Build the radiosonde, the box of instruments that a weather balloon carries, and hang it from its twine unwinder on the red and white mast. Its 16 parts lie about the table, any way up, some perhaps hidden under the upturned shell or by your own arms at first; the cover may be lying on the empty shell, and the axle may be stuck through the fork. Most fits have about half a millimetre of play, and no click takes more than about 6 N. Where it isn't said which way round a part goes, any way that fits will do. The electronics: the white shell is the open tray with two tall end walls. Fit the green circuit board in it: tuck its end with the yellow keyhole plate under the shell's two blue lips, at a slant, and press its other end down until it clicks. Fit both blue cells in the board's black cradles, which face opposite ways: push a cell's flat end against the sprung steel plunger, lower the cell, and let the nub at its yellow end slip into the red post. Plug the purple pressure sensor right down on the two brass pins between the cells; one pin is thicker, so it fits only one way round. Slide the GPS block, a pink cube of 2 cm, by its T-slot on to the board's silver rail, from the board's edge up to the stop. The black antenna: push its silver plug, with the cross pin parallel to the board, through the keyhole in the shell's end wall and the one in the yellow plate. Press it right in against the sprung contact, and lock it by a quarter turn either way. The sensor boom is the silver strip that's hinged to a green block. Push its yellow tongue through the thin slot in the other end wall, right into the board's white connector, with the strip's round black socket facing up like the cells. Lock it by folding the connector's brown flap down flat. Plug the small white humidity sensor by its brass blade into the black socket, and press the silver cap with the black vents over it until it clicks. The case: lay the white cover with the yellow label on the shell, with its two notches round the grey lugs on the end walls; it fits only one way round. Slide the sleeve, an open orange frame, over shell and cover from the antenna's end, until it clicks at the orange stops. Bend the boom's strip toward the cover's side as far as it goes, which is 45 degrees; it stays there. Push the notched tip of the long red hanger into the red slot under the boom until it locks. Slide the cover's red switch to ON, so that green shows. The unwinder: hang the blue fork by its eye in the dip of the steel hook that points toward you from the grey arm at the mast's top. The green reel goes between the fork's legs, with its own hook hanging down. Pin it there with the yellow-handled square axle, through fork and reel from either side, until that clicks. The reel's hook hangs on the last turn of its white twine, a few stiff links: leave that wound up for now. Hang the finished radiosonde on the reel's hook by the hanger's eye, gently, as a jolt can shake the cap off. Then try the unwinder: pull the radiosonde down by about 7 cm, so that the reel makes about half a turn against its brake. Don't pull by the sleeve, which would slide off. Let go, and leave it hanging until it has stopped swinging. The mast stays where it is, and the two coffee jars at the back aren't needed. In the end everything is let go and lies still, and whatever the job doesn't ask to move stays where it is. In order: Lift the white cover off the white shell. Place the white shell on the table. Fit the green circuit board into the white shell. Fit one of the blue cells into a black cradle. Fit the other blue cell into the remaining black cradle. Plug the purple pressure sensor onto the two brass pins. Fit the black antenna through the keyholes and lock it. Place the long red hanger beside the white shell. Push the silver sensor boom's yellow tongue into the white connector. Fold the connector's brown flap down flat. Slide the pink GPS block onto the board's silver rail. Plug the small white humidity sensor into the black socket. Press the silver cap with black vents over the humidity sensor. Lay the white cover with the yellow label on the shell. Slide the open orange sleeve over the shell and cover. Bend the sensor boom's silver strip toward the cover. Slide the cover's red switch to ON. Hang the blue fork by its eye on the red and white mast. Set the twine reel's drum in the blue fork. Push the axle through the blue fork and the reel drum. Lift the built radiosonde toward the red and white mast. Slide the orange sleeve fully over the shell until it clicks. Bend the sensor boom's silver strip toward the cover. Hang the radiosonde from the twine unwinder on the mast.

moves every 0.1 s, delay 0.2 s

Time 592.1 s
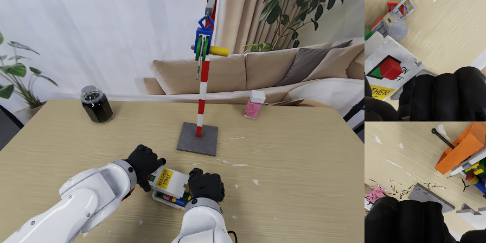C548 R515628295489598514466509406091e557596195 L469630314500600499535501594068e403587217

R481498511499499506500 L478497516
R485497510500500504500e485501506 L481497514
R488497509500500503500e486500505 L485497511
R492496507 L491497507
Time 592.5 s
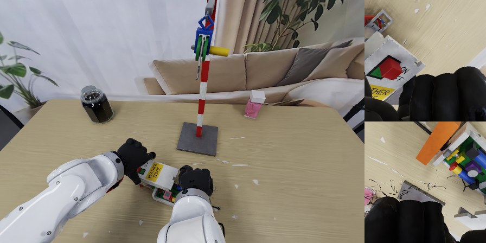C548 R507629297482598510467503406091e551597199 L460630320500600499535501594068e400585219

R495496507501500502500 L493497506
R494496506 L493497506
R493496507501500502500 L492497507
R493496507 L493497507
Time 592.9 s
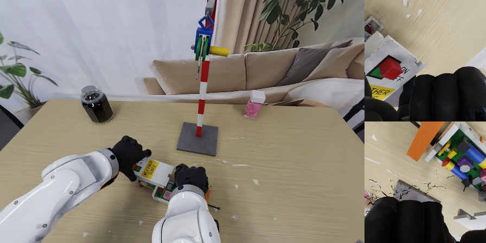C548 R504630298479598508467501406091e548597200 L456630322500600499535501594068e399584220

R494496507501500502500 L493497506
R494496506 L492497506
R495496506501500502500 L494497506
R497496505 L497497504
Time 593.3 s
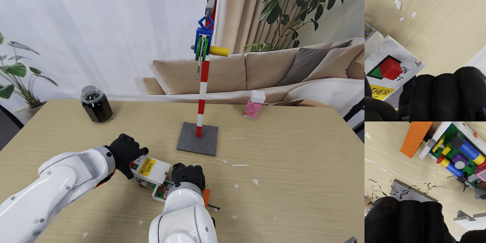C548 R502630299477597507467499406091e546597201 L454629324500600499535501594068e398583220

R499495505 L499497503
R499495505 L499498502
R499496504 L499498502
R500497503 L500497502
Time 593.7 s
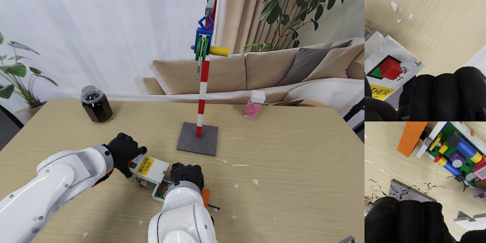C548 R501630300476597507467498406091e545597201 L453629325499600499534501594068e398583221

R500498502 L500497502
L500498501
hold
hold
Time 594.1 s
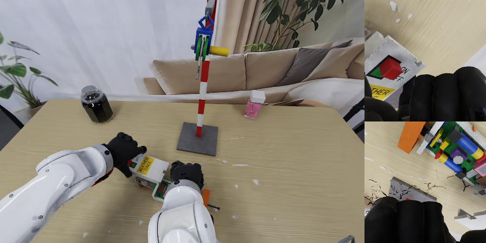C548 R501629301476597508467499406091e546597202 L453629325500600500534500594068e398583221

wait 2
R497496502501500501500e505501507
R489490505503499502500e520503525
R484487504504497502500e537501547
R489492502502497500500e548495561
R502503498500498497500e550486564
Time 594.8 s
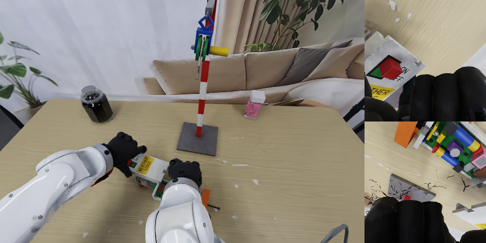C548 R498627302473596510466500406092e551597209 L453629325500600500534500594068e398583221

R514510497498500496500e544481554
R516512497498500496500e530484534
R509505500e513492515
R502502499
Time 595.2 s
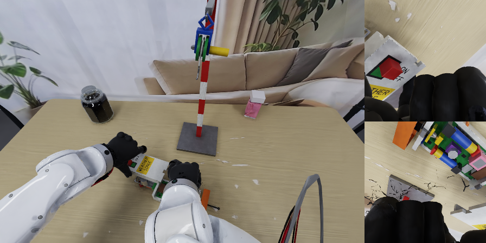C548 R499628301474596508467499406092e568594229 L453629325500600500534500594068e398583221

R500502498
R500502498
R501502498
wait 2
R494505492499498505460
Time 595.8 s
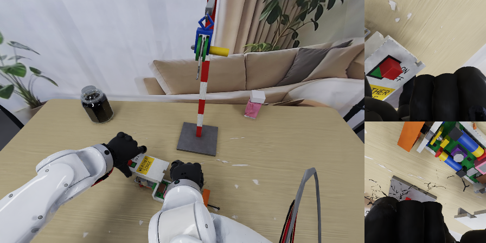C548 R501629301476597508467500406092e571592232 L453629325500600500534500594068e398583221

R489509486498497511460
R491510481497496511461e506507466
R495509482497496509481e502508463
R496509483496498508492
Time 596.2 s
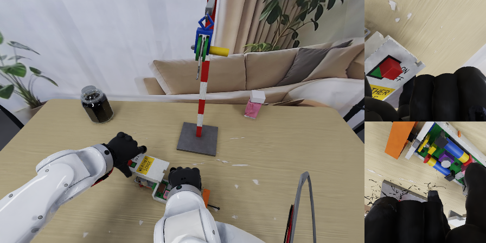C548 R498631297466594505471495404045e573592229 L453629325500600500534500594068e398583221

R499505491498499504500
R500505494499499502500
R500506494499499502500e496503481
R501506493498500502500e494504478
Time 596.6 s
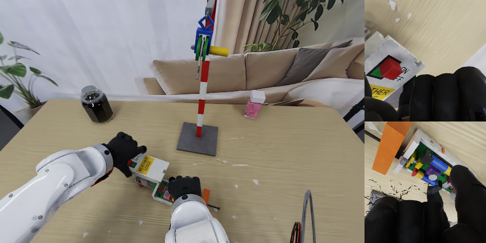C548 R496634292459591500475489404030e574594220 L453629325500600500534500594068e398583221

R501506494498501502500
R500505495499500502500
R500505495499499501500
R501506495498499501500
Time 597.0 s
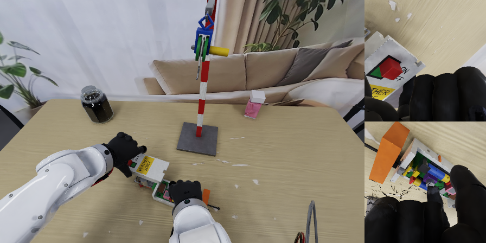C548 R496636290456590498475486404030e573595214 L453629325500600500534500594068e398583221

R501503498e496502489
R502501500e495502490
hold
hold
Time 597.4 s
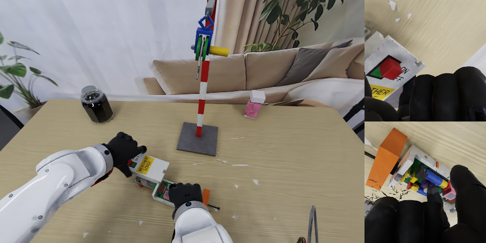C548 R496638288455589496477484404030e573595211 L453629325500600500534500594068e398583221

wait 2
R499503500
R499506500501501500500
R500508500
R500508499
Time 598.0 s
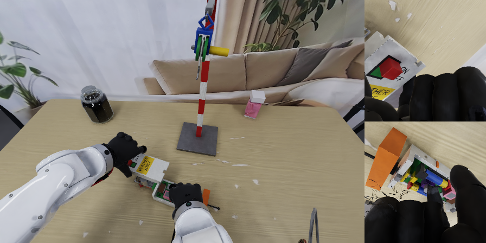C548 R496638288454589497477485404030e572595210 L453629325500600500534500594068e398583221

R500508499
R500508499
R500508499e496501493
R500507499e496501492
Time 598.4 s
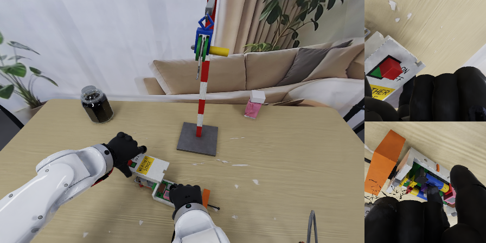C548 R496641288455589497476485404030e571595209 L453629325500600500534500594068e398583221

R501506499
R501507499
R501507499
R500500500500500500500
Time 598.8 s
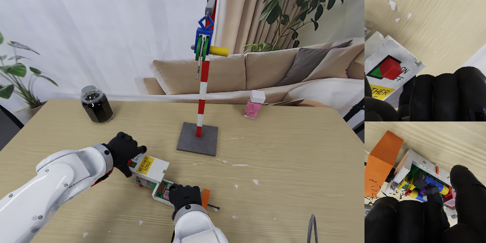C548 R495642289454589498476486404030e570596208 L453629325500600500534500594068e398583221

R500500500
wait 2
R501495500
R501488500
R500478501
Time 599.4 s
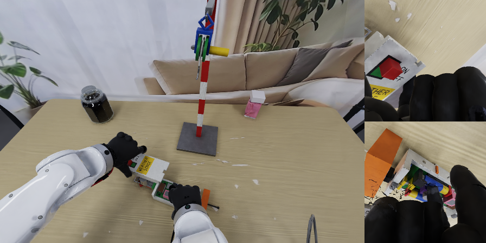C548 R495642289454589498476486404029e570596208 L453629325500600500534500594068e398583221

R499472501
R508472503503501502540
R518474504505503503540
R530486505506505504540
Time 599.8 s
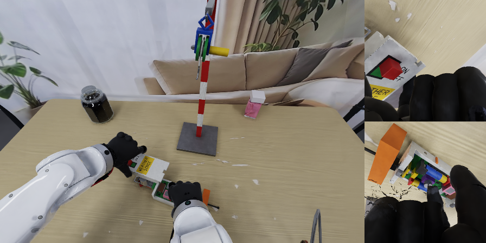C548 R496634289454589498476486404039e571595208 L453629325500600500534500594068e398583221

R533495505507505505528
R533501503506505503516
R520501501503503501500e508494482
R515500501502502502500e504496484
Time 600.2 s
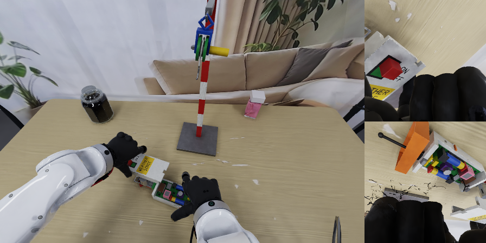C548 R506628291449585509471493405090e579592203 L453629325500600500534500594068e398583221

R515499502503503503500
R518500502503503501500
R514501501502502501500
R511500502502502501500
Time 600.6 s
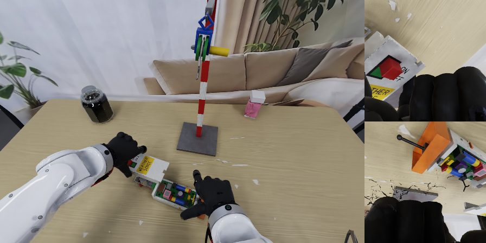C548 R512628291447583514468495405092e582590197 L453629325500600500534500594068e398583221

R509500501502501501500
R508500501502501501500
R509500501
R508500501501501501500
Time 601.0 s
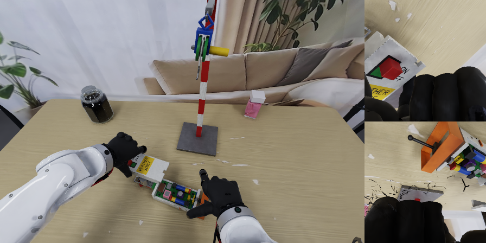C548 R517628292445582518466498406092e585588194 L453629325500600500534500594068e398583221

R506500501
R503500500
hold
hold
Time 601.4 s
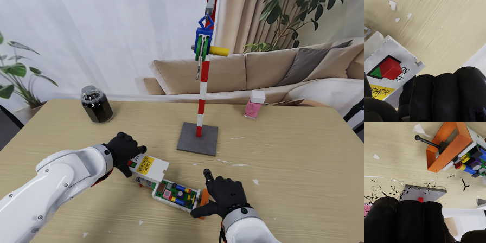C548 R519629292445581519465499406092e586587193 L453629325500600500534500594068e398583221

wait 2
L512500492
L525501483501501500490
L534502478
L534503477
L534502478
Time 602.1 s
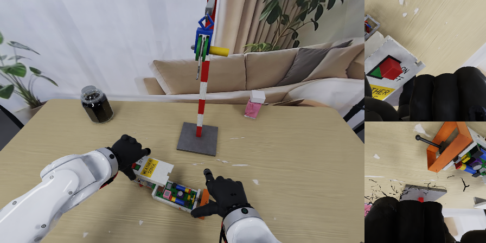C548 R519628292445581520465499406092e586587193 L458629321499600501534499594068e399584219

L532502479
L522501486500502500490
L517503489
L515505490
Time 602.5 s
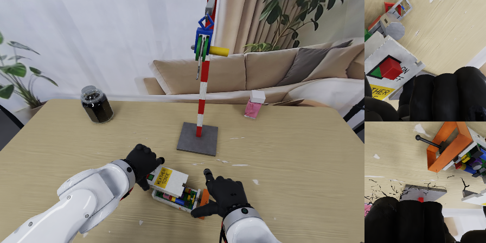C548 R519628292445581520465499406092e586587193 L470629314499600501535499594068e403587217

L516505489
L512504491
L509504494
L507505495
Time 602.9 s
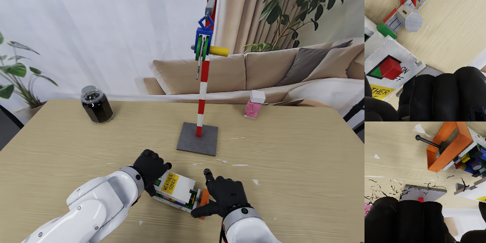C548 R519628292445581520465499406092e586587193 L475631310499600501536499593068e405589216

L506506496
L506506496
L506506496
L506506495
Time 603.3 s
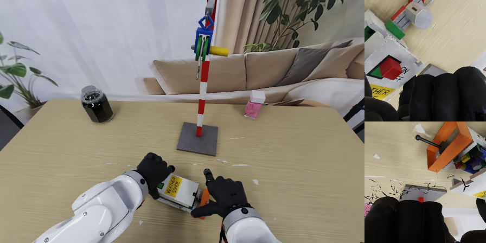C548 R519628292445581520465499406092e586587193 L477632308499600501536499593068e406589215

L505504496
L503502498
hold
hold
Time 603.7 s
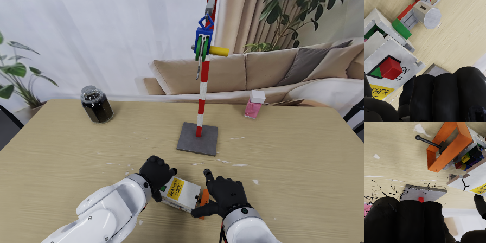C548 R519628292445581520465499406092e586587193 L479634307499600501536499593068e407590214

hold
L501503501500500499490
L502506501500499498490
L501507501
L501507501499499498490
L501504501
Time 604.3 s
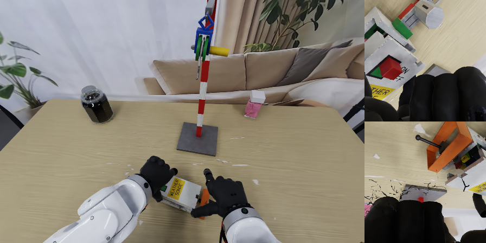C548 R519628292445581520465499406092e586587193 L479635307501600501535498593068e408590214

hold
hold
hold
L499501500500499501490
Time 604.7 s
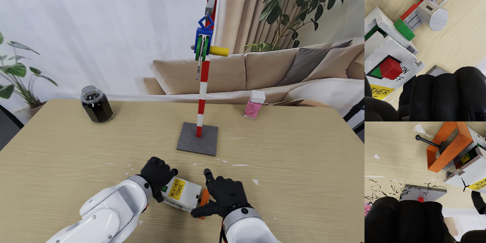C548 R519628292445581520465499406092e586587193 L480637308502600501535499594068e408590214

hold
hold
hold
hold
hold
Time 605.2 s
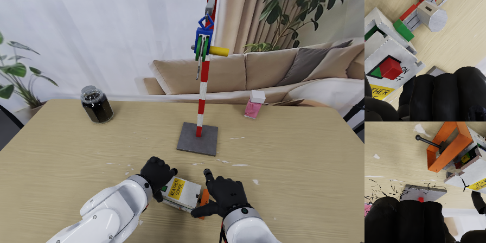C548 R519628292445581520465499406092e586587193 L479637308501600501534499594068e409590214

L499502500
L499503499
L499503499
L499503500
L499505501
L500507500
